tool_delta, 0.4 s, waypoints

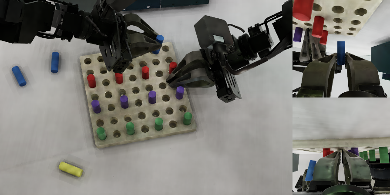R 52 674 344, -82 55 -15, 17 -2 -99, 2. L 14 633 403, 81 57 14, -24 11 97, 12. Camera 702, 0 91 42, 100 0 0

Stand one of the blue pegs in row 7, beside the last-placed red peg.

R510507507497503500500 L498506511502490503488
